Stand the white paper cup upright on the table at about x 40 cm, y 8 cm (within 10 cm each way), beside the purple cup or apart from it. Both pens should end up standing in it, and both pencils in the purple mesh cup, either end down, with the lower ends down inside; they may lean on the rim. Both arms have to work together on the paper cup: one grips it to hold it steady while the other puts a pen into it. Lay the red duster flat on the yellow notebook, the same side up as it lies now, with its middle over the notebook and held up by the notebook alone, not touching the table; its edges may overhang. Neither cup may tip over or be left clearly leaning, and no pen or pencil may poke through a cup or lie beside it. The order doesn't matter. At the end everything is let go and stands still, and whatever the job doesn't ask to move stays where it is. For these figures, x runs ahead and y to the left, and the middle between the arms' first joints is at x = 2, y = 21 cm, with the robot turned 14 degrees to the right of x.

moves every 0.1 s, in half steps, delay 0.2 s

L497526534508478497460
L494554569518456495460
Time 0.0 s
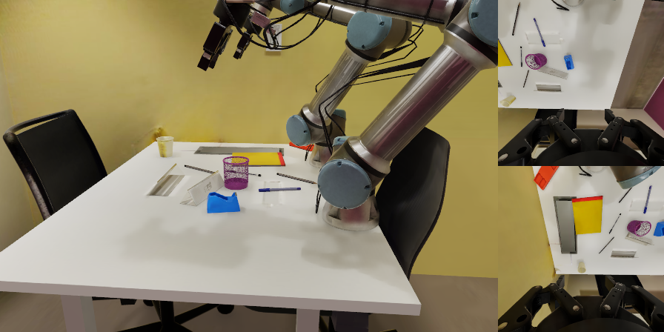C517 R484513636452588504492501400087 L471515475454589503494501400088

L489590613529426490460
L486618648537402487490
L484634670543388484461
L485644684545378482476
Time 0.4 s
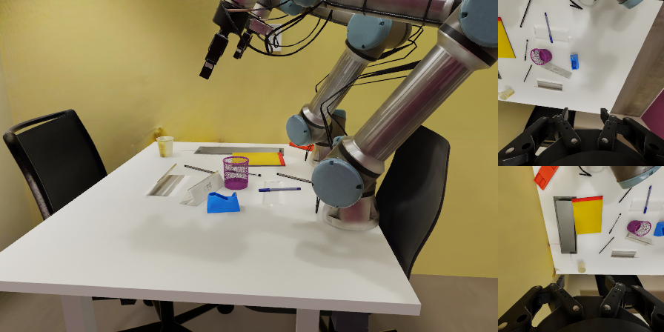C517 R484513636452588504492501400087 L470521482455589502509507401065

L484650692547374482487
L484656698549370482487
L485660702549368482500
L485662706551366482500
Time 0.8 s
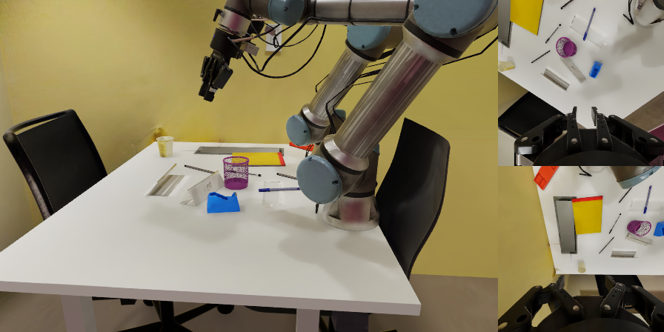C517 R484513636452588504492501400087 L468535501461592499551521416035

L487662706550366480500
L487662706550366480500
L487660704549368480500
L486658698549370480500
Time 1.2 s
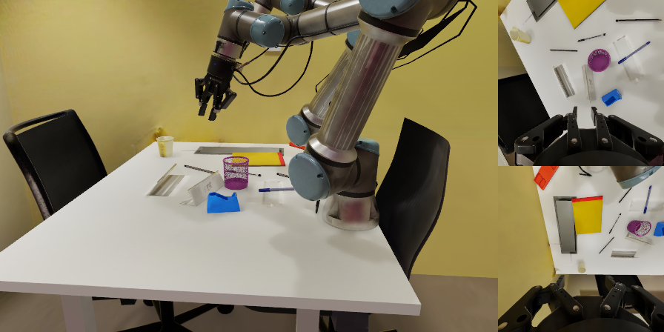C517 R484513636452588504492501400087 L466553524468595499586528457034

L486654694547372480500
L486650690547376482500
L486646688547378482500
L485644686545380482500
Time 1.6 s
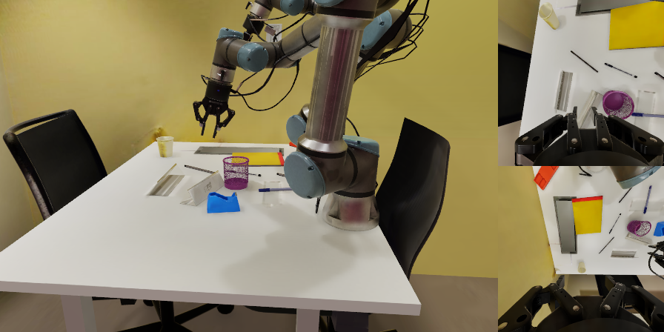C517 R484513636452588504492501400087 L464572548476597504596524514034

L486632672543390484500
L487622660539398485500
L492588615529426490500
L494558575519452492500
